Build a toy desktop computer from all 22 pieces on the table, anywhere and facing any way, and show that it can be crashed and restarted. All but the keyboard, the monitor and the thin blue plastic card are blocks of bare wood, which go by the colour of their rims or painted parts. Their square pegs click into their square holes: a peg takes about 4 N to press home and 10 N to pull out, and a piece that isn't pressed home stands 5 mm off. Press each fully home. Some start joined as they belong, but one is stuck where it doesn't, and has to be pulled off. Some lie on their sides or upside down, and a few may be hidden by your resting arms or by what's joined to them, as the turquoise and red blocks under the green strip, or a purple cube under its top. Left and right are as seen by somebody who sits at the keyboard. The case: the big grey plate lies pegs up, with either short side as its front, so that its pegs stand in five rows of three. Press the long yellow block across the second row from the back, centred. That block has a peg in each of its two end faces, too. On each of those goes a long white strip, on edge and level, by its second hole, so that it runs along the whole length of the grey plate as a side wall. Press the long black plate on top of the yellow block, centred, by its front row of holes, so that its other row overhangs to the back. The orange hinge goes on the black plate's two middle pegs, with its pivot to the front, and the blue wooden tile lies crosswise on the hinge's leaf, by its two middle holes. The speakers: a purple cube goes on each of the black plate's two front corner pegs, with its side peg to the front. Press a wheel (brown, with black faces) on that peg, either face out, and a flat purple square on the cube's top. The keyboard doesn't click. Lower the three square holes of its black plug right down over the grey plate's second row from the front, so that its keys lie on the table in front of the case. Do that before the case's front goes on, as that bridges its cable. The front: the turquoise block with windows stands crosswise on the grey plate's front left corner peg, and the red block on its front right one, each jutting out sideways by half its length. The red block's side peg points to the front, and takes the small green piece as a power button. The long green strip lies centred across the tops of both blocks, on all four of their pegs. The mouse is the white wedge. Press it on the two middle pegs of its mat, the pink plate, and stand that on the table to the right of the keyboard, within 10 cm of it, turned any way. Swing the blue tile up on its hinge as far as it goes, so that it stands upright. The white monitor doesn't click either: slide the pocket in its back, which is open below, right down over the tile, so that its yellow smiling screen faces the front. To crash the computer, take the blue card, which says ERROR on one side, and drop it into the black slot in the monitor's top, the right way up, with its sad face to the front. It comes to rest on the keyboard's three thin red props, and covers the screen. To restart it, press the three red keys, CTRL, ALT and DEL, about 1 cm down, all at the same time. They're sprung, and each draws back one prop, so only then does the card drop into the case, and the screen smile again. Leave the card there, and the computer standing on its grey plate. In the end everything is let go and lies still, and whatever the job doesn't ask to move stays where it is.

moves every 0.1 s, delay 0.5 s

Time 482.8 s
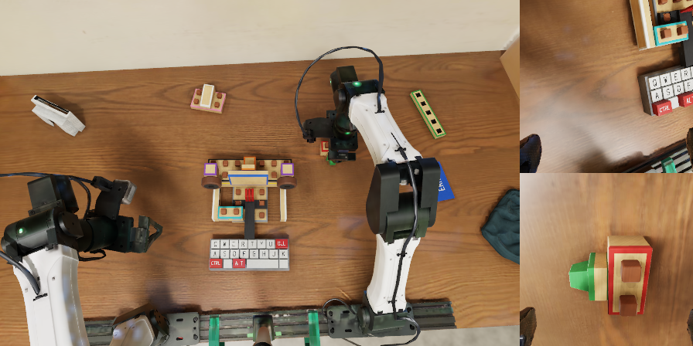C569 R551713349501600504505496600091 L437680289534590528594470481092

R499510499
R499512498
R500513497
R499512498
R499510498
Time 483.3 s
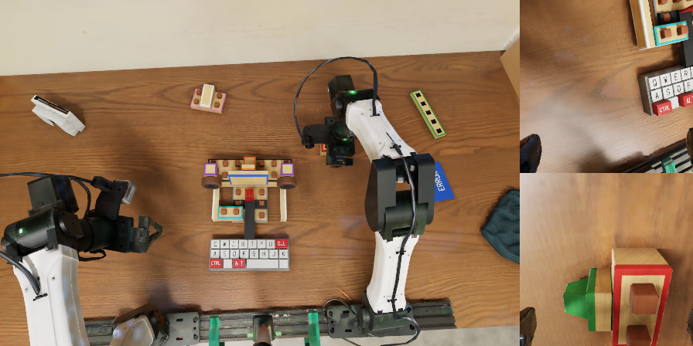C569 R551720348501600504505496600091 L437680289534590528594470481092

R499507498
R500504498
R499503499
R499503499
R499503499499500500460
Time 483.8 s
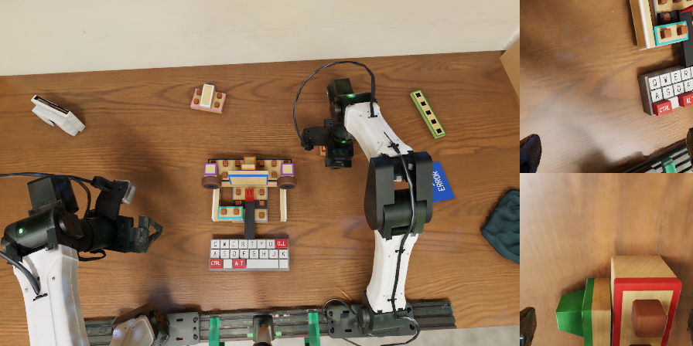C569 R551723348501600504505496600091 L437680289534590528594470481092

R499503499499500500460
R499503499499500500460
R499502499500499500460
R499502499500499501460
R499502499499499500460
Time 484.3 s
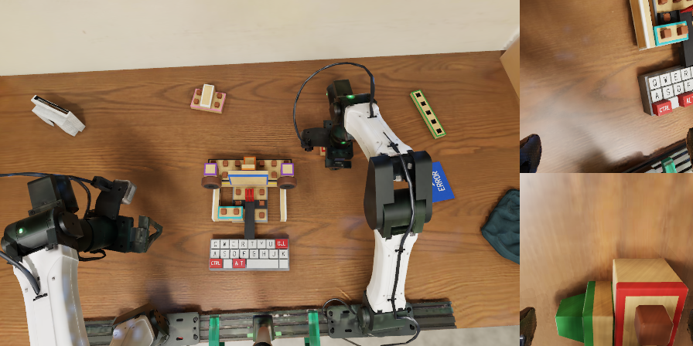C569 R551724348501600503505497600081 L437680289534590528594470481092

R499502499
R499502499
R499502499
R499502499
R499502499
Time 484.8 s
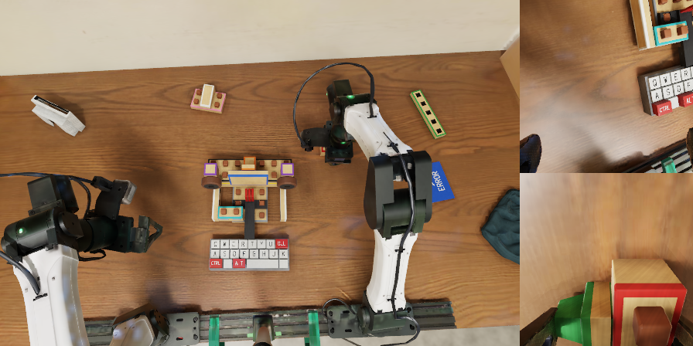C569 R551724348501600503505497600063 L437680289534590528594470481092

R499502499
R499502499
R499502499
R499480503502500501490
R499457506505500501490
R502444491506500501490
R506435479509499502490
R503439466509499502490
R499452463507499502490
R495467461505499502490
R495479472503499501490
R489481473504500501490
R482481471504500501490
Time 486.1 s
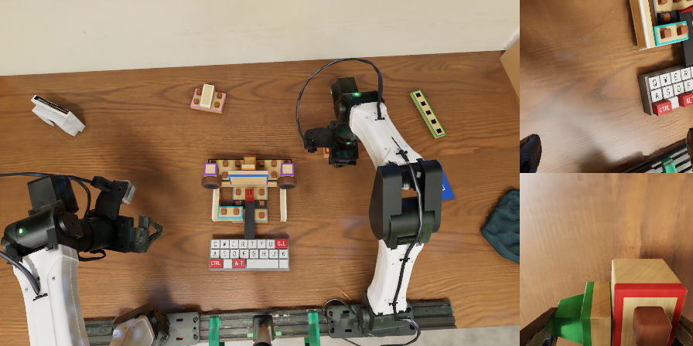C569 R552713342501600503504497600063 L437680289534590528594470481092

R476480464504500502490
R481480476505501502490
R480482476505502502490
R477486473504502502490
R471486467504502502490
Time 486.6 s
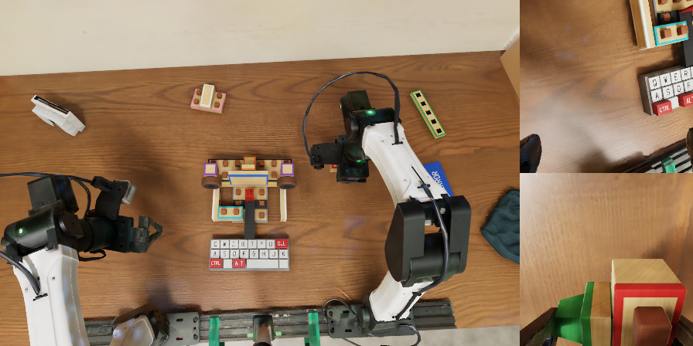C569 R552706327500600503503497600063 L437680289534590528594470481092

R477486477505502502490
R477486478504503502490
R474488476503504502490
R469488471503503502490
R476488477504504502490
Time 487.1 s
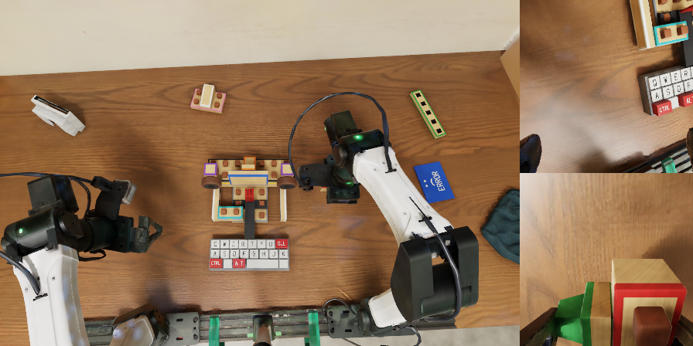C569 R544703314500600503501497600063 L437680289534590528594470481092

R476489478503505503490
R472489477503505502490
R467490473502504502490
R475490479503504502490
R474493485502505502490
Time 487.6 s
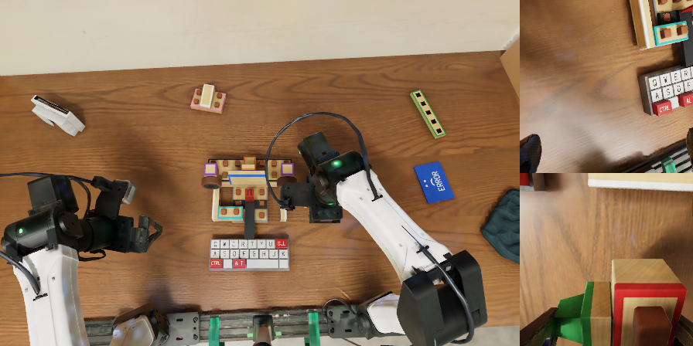C569 R533701303498600505499495600063 L437680289534590528594470481092

R469495487501505501490
R461497488501504501490
R469496494501505501490
R475500510502505501490
R476504523502505501490
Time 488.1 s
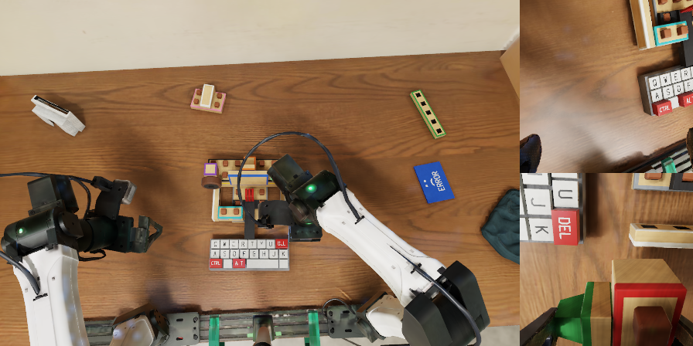C569 R521701294497600505499495600063 L437680289534590528594470481092

R475508528502503501490
R478506526502502501490
R484505521503502502490
R488504517504501503490
R491504513504501502490
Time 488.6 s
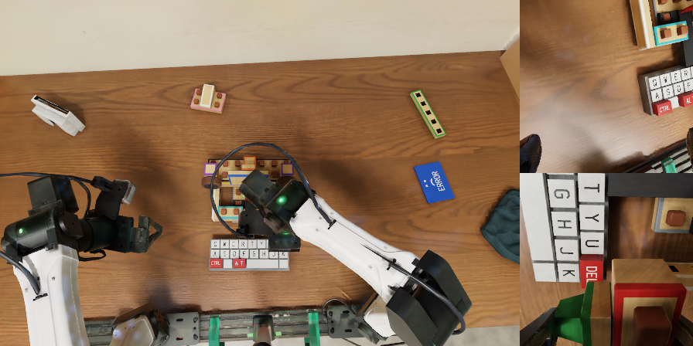C569 R511703290499600502501498600063 L437680289534590528594470481092

R494503511503501502490
R495502510503501501490
R496502510503501501490
R496502510503501501490
R497502510503501501490
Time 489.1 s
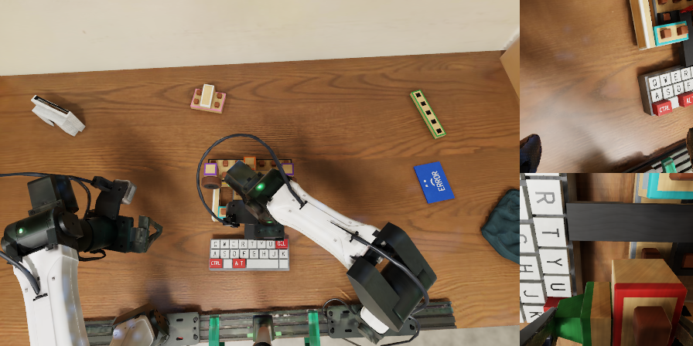C569 R504710296500600501502499600063 L437680289534590528594470481092

R498501509503501501490
R498499508503501501490
R499497506
R500496506
R500496506
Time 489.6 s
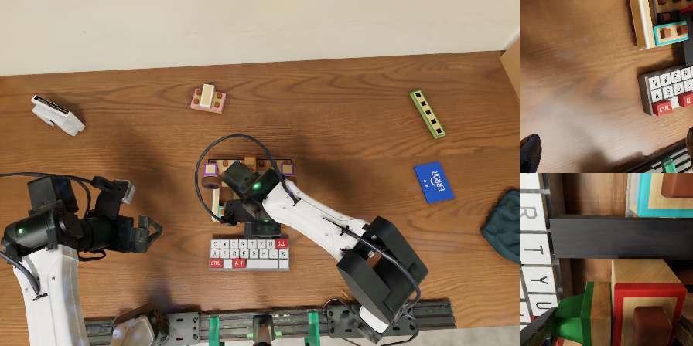C569 R503714298500600501502499600063 L437680289534590528594470481092

R500496505
R499496505
R500496505
R500496505
R499496505
R499496505
R499496505
R500496505
R500496505
R500496505
R500496504
R499496504
R499496504
R499496504
R499496504
R499496504
R499496504
R499496504
R499496503
R499496503
R499496503
R501496505
R504497506
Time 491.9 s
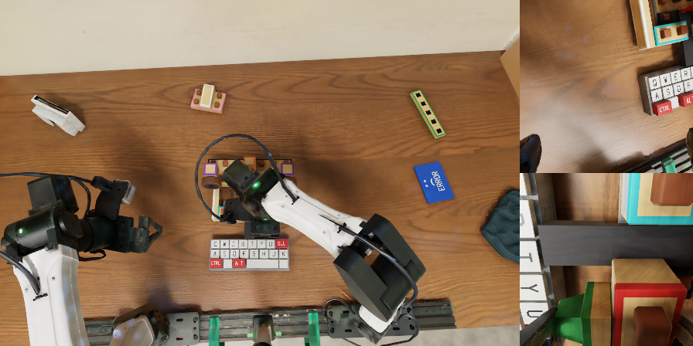C569 R502715299499600502503498600063 L437680289534590528594470481092

R506497507
R506497507500499500490
R507497505
R504497504
R501497502
R500497501
R500497501
R500497501
R500497501
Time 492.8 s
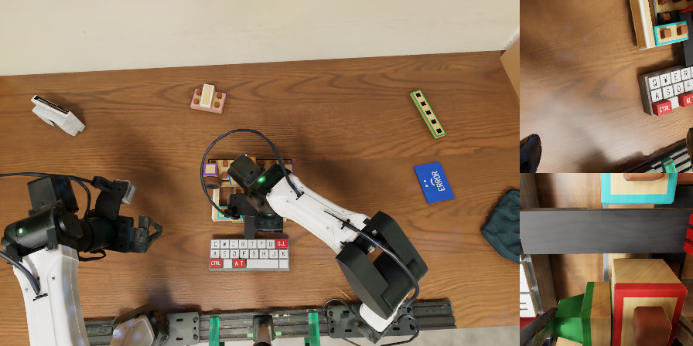C569 R504715302499600502504498600063 L437680289534590528594470481092

R500497501
R500497501
R500497501
R500498501
hold
hold
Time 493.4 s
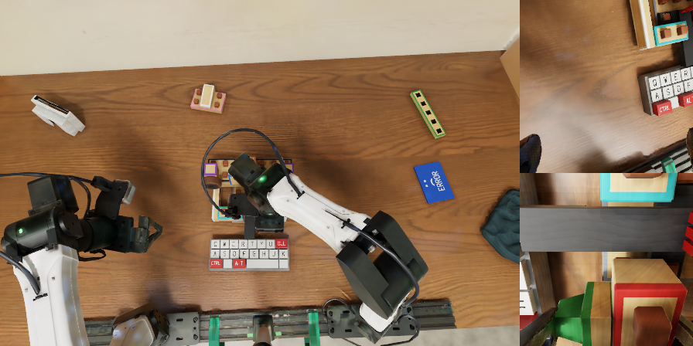C569 R504715302499600502503498600063 L437680289534590528594470481092

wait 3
R498500497499500501490
R497500495497500502490
R498500495497500502490
R498500496
R499504496498499500490
R499506495497499499490
R500509495496500499490
R500512494496500498490
R501514494495500498490
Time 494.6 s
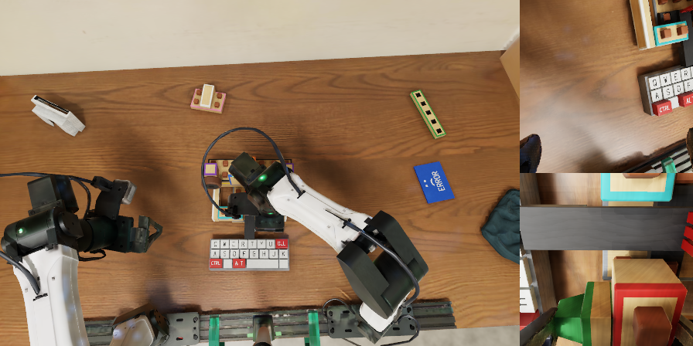C569 R504714302499600502503499600063 L437680289534590528594470481092

R500500500500500500490
R500500500
hold
hold
R500500498499500501490
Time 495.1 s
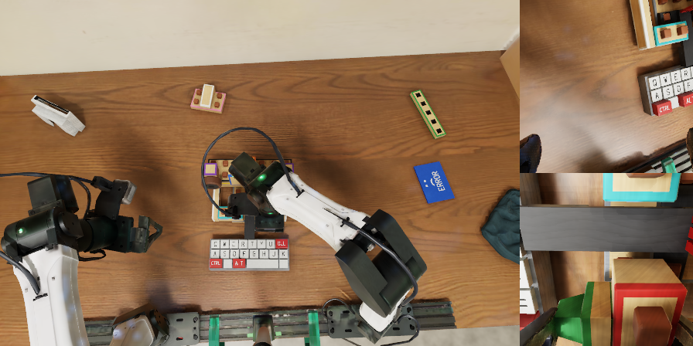C569 R504715302499600500502500600063 L437680289534590528594470481092

R499499496
R499500497
R499500497
R500502496498500500490
R500505496497500499490
R501508495496500499490
R501511495496500498490
R502513494495500498490
R502515494495500497490
R502516494495500497490
R503516494495500496490
R500500500500500500490
hold
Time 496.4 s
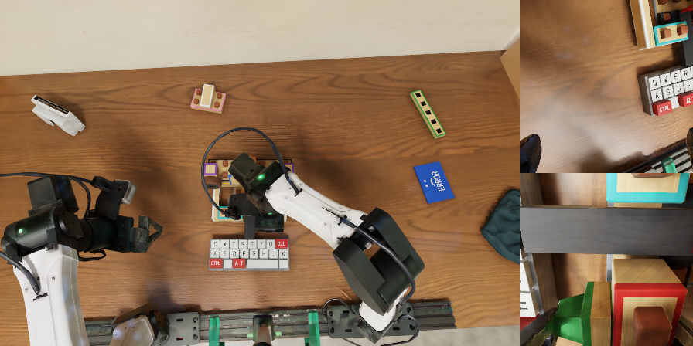C569 R504716301499600499502501600063 L437680289534590528594470481092

hold
hold
R500501499
R500501497499500500490
R500501497
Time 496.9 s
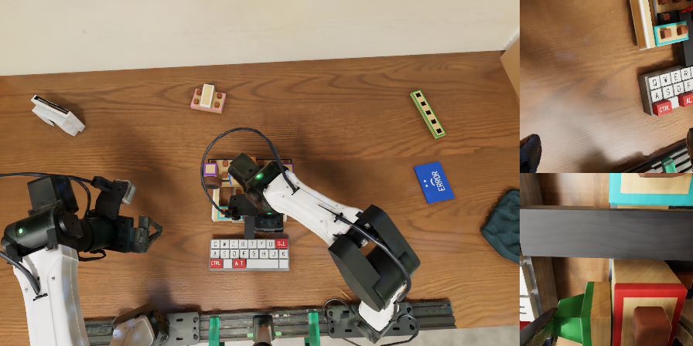C569 R504717301500600497502503600063 L437680289534590528594470481092

R500501497
R500501498
R500501498
R500504497498500500490
R501506496497500499490
R502509496497500498490
R502512495496500498490
R503514494495500497490
R503517493494500496490
R500500500500500500490
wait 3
R500498498
R500495498500499501490
R499495498
R499496499
R499496499
R499496499
R499498498499500501490
R500501498
R500504497498500499490
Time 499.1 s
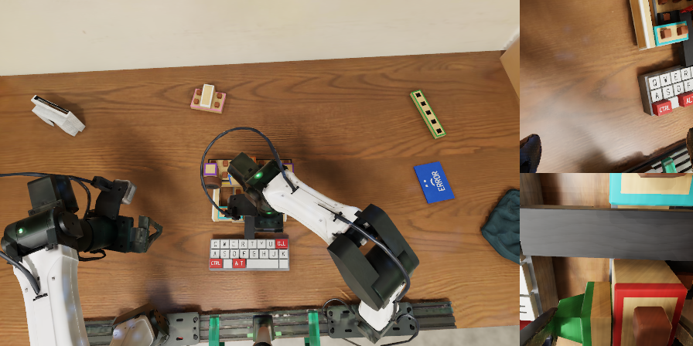C569 R504717301501600496502504600063 L437680289534590528594470481092

R501507496497500499490
R501509496497500498490
R502512495496500498490
R503515494495500497490
R503517493494500496490
R504520493494500496490
R500500500500500500490
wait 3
R499498499
R499495499500500501490
R498494499
R498494499
R498494499
R498494500
R498495500
R498498499
R499502499499501500490
R500505498
R501507497497501499490
R501508497497500499490
R501511496497500498490
R502513496496501497490
R503516495495501497490
R503519494494500496490
R503520494494500496490
R504520494494501495490
R505521493494500495490
R500500500500500500490
hold
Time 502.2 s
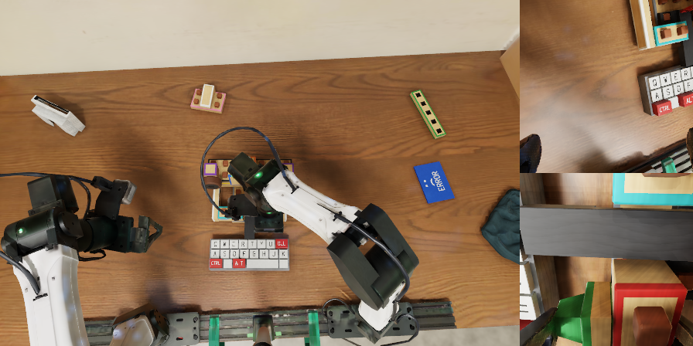C569 R505717301501600495501505600063 L437680289534590528594470481092

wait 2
R502505497503500499490
R505509494505500498490
R508512491503500496490
R511515489500500494490
R513518488497501493490
R514520486495501492490
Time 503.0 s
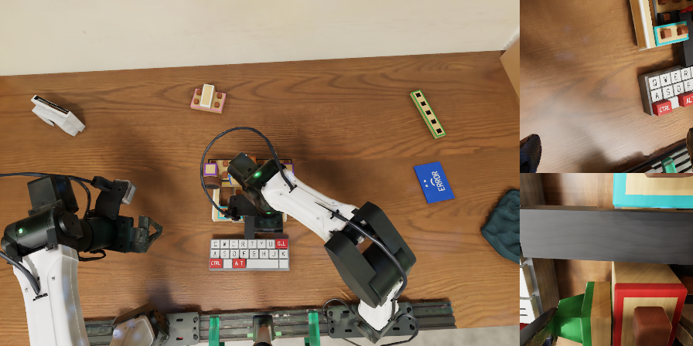C569 R505718300501600494502506600063 L437680289534590528594470481092

R514519486495501492490
R516522484494501491490
R517524483493501490490
R518525482493500489490
R520527480492500489490
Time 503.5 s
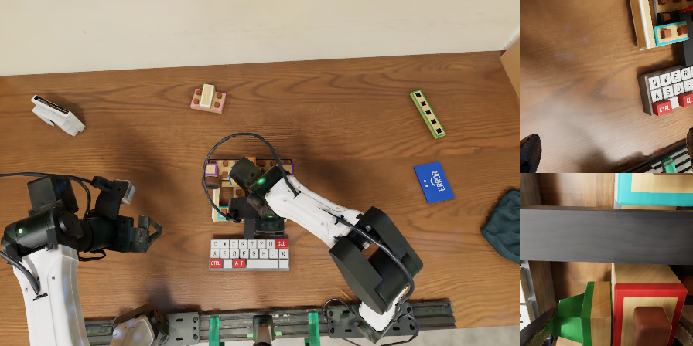C569 R505719300499600499501501600063 L437680289534590528594470481092

R521529479491500488490
R523530477490500487490
R523530477490500487490
R522530478490500488490
R522530478491500488490
R522529478491500488490
R522529478491500488490
R522529478491500488490
R522529478491500488490
R522529478491500488490
R522528478490500488490
R515526484494500490490
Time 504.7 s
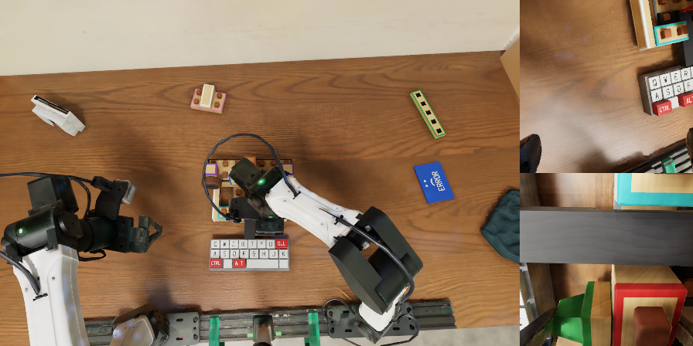C569 R505719300499600499502501600063 L437680289534590528594470481092

R509524488497499492490
R508524489498499493490
R510526487496500493490
R512530484493500492490
R512530484493500492490
R513532483492500493490
R514535482491500495490
R515537480490500496490
R514537480489500495490
R513536480492499492490
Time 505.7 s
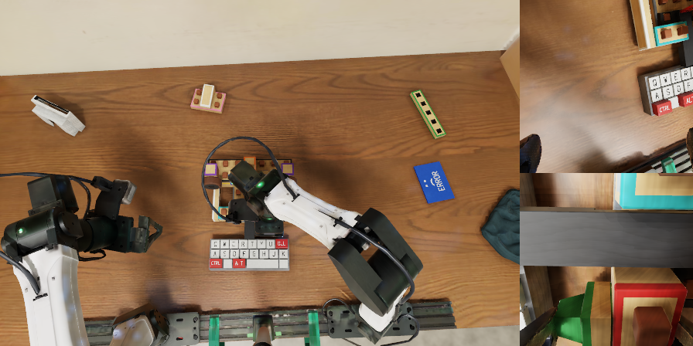C569 R505720300500600502502498600063 L437680289534590528594470481092

R513536480496499490490
R513535481494500487490
R513534482490500484490
R514535482486500487490
R514535482484500491490
R514536481488500493490
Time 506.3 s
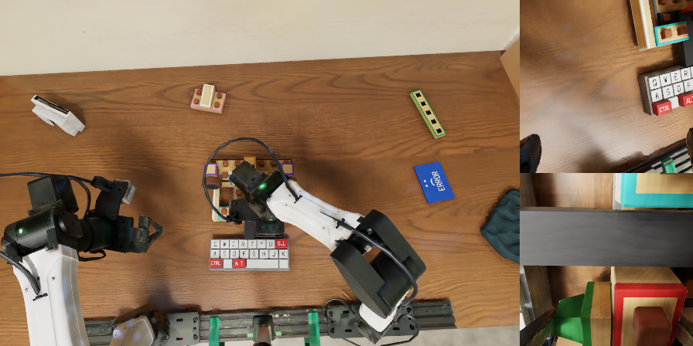C569 R505720300498600503502497600063 L437680289534590528594470481092

R513537480492499494490
R514537480492499493490
R513536481491499493490
R514535482491500492490
R514535482491500492490
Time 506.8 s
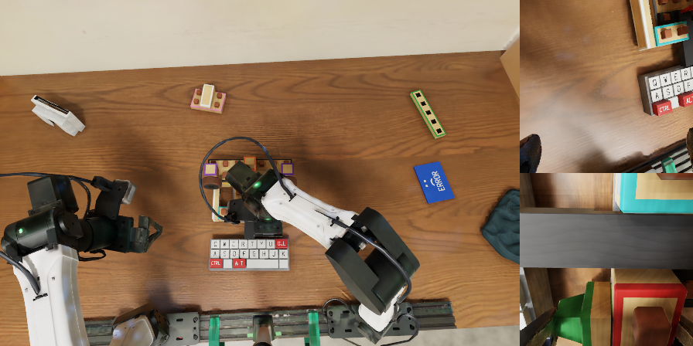C569 R505720300503600502502498600063 L437680289534590528594470481092

R514535482491500492490
R514535482491500492490
R514535482491500492490
R513535482491500492490
R508523488494500495490
R504510495497500498490
R500499500500500500490
R498497501501500501490
R498498501501500501514
R498498501501500501513
R499498501501500500511
R499498500
R498498501
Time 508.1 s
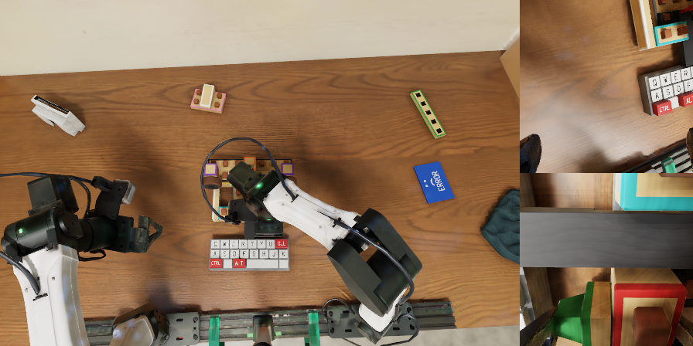C569 R505720300501600502502498600063 L437680289534590528594470481092

R498498501
R497483502501500502500 L501500500499505502460
R496468503502500502500 L502499500500510504460
R493469506504500503500 L501499500500510504460
R493464508506504506500 L502497501502511505460
R498463504506508507500 L504496501502512505460
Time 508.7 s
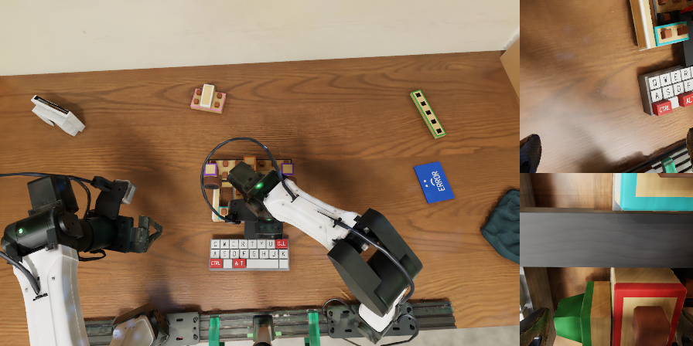C569 R505720300501600502502498600075 L437680289534590528594470481092

R499462503506511507500 L505496501501513505478
R505459508507514509500 L506496501501513506500
R511461510506516509500 L507497502501513506500
R516463511505516509500 L507497502501513506500
R520468512505514509500 L508497502501512506500
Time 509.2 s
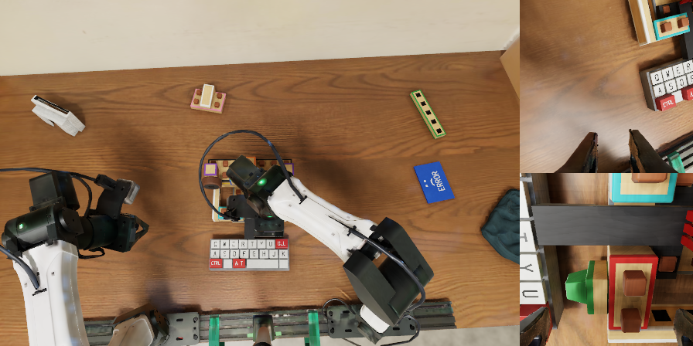C569 R505710300499600505503495600075 L437680289534591525593473474012

R524472514505513508500 L509497501501512506500
R528475514504512507500 L510496501501512506500
R519484508502508505500 L507497501500509504500
R520487509502506505485 L508498502500509504500
R524488511502505505485 L510498502501510505500
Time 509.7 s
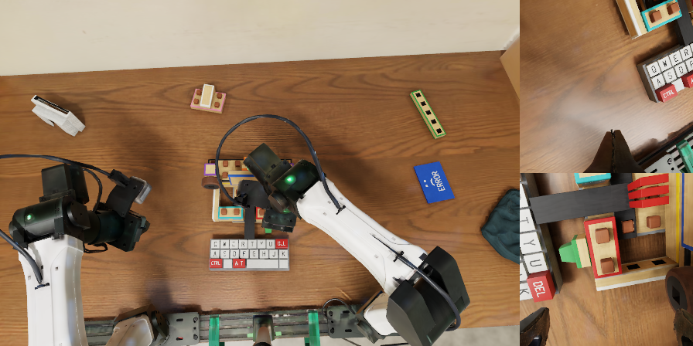C569 R510695303491599514520488597075 L440679290533592521589477460000

R532487514502506505493 L513497502501511505500
R522490509501503504500 L509497502501508505500
R521491509502502504500 L510498503501508505500
R524490512502502505500 L512499502500509505500
R532488516503503505500 L515499503500510505500
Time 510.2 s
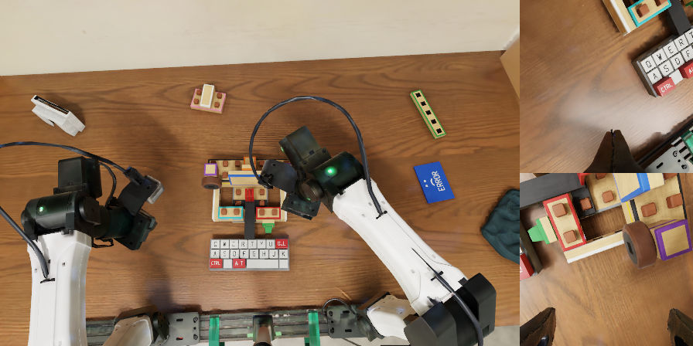C569 R521686309486597522536484592064 L444679290531594516584481449000

R520490512503501504500 L511499503501507504500
R519491513503500504500 L511499503501506504500
R524491514504501505500 L514499505501507505500
R532490518504503505500 L517499506502509505500
R520492514503501504500 L512499506502506504500
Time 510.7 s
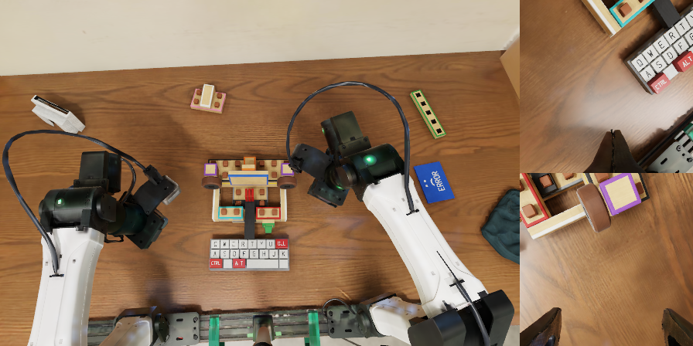C569 R535683315485595526546484587061 L450678290529595512577484438000

R519493516503500504500 L512500506502506504500
R524497518502501505500 L515501507502507505500
R533499521502502505500 L519502507502508505500
R521502516501500504500 L513500506502505504500
R520502517501500504500 L513501507502505504500
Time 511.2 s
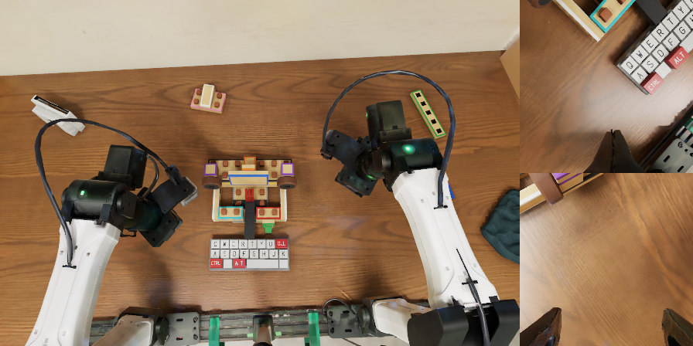C569 R549680320484594531553482583061 L456679290527596508569487429000

R524501520502501505500 L515502508503507504500
R533501523502503505500 L519503508502509505500
R522503518501501504500 L514502506502506504500
R522505518501500505500 L514502507503506504500
R525507519501501506500 L515504507503507504500
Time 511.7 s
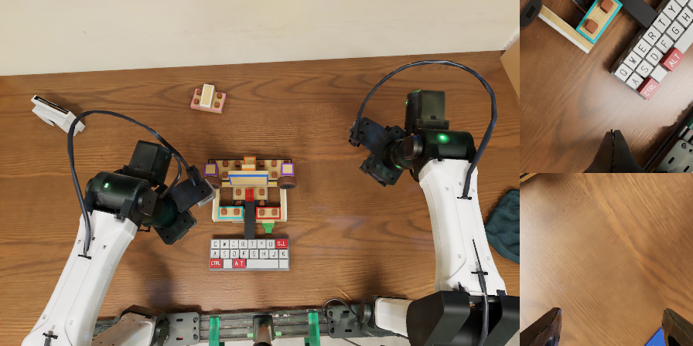C569 R561678325482592535558481579061 L461680291523597505562489422000

R534510522501503506500 L518505508502509504500
R522510517500501505500 L513504507502507503500
R522510518501501506500 L513504507503507504500
R526510520502502506500 L515505507503509504500
R534513522501504507500 L518507508503511504500
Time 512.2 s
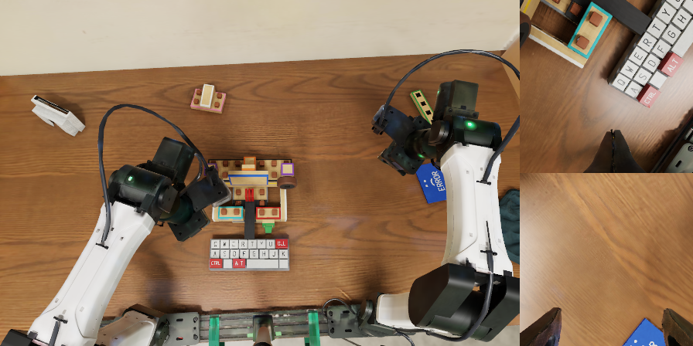C569 R573677332481591538563481576061 L467682293520598504554492416000

R524513518501502506500 L513505507503509504500
R523512518502502506500 L512505508503509504500
R526509520503503506500 L513506509504510504500
R535510524504504506500 L516509509503511504500
R525511519502503505500 L512507507503509503500
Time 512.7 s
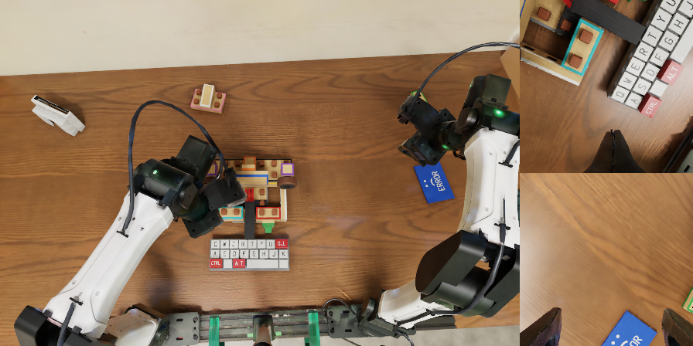C569 R586680338480589540568483571061 L473685294516599501546493411000

R524514518502503506500 L511507508503509503500
R526514521503504507500 L511507509503510504500
R534516523504506507500 L513510509503512505500
R524516517503504507500 L510508507503510504500
R523518517503505507500 L509507508503510503500
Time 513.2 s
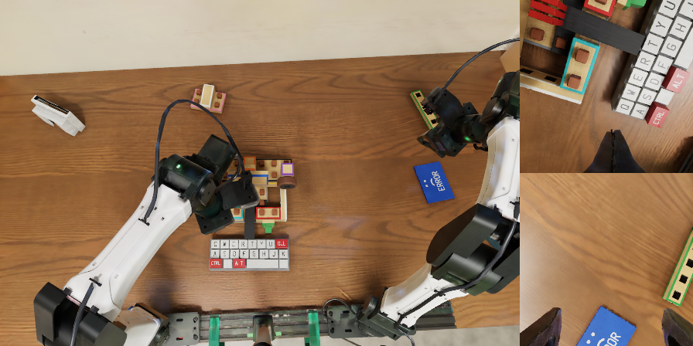C569 R599683344479588544574485566061 L478689296513599500536495407000

R525519520504506508500 L509508510503511503500
R532523523505508509500 L510511511503513504500
R523523516502507509500 L508508508503510504500
R519527515503508510500 L507508509503510504500
R519529518505510510500 L507508511503511504500
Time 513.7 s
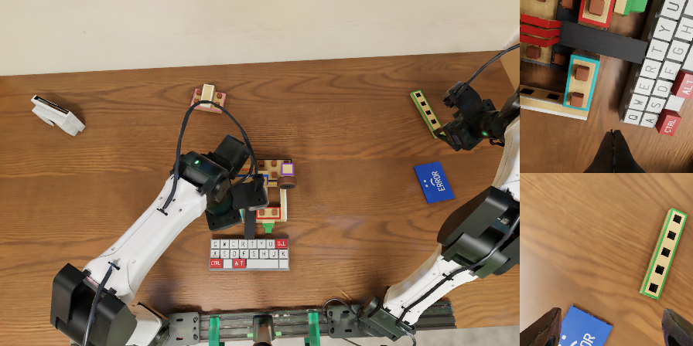C569 R611686350479585548578486560061 L481693298509600499526497404000

R522535519505512512500 L507511513503513504500
R516547512503514515500 L506513513503513504500
R508553508502514516500 L505513512503513504500
R499551504501513517500 L505512511503512504500
R494542501499509516500 L504509509502509503500
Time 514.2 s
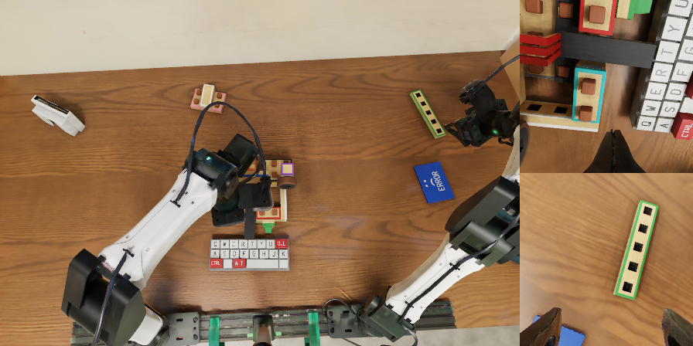C569 R622691357480581556584485552061 L483697300505600498516498401000

R492538501498507514500 L504509506502507502500
R493535502499505511500 L504509505503505501500
R493535502498504510500 L503510503502503501500
R492535501497503510500 L501512499500502503500
R492533501497502509500 L499514496499502503500
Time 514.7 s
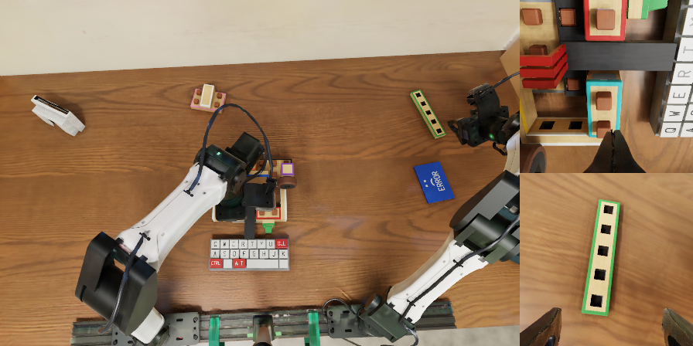C569 R630702362484573566592487537061 L484703304501600498503498400000

R491531502498501508500 L498516495499502503500
R491531502498501507500 L498515494499502503500
R490531501498501508500 L498514494499502504500
R490530500497501508500 L499513495499502503500
R490527500497501507500 L499512495499502503500
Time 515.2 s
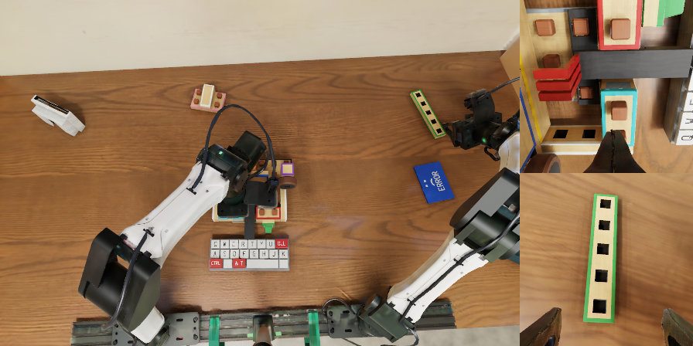C569 R630708364484571568595492531061 L485704307503600501500501400000

R491524500497500507500 L498511494498502503500
R491523500497500506500 L498509494498502503500
R492522500498500506500 L499509495498502503500
R492522500498500506500 L499509495499502503500
R492522499497500506500 L499508495499502503500
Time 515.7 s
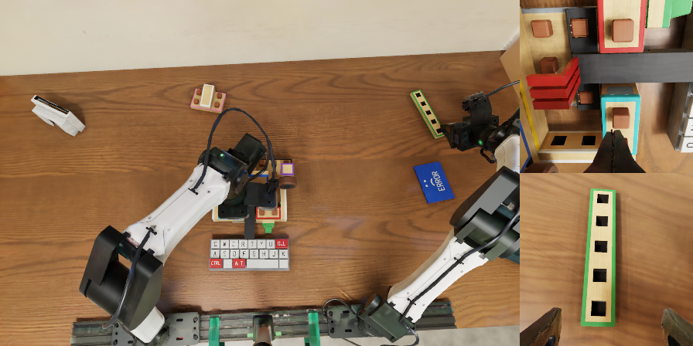C569 R630711364484570569595493529061 L485706307503600502500502400000

R491522499497500506500 L499508495499502503500
R491522499497500506500 L499508495499502503500
R491522499497500506500 L499508495499502503500
R492522499497500506500 L499508495499502503500
R492522499497500506500 L499508495499502503500
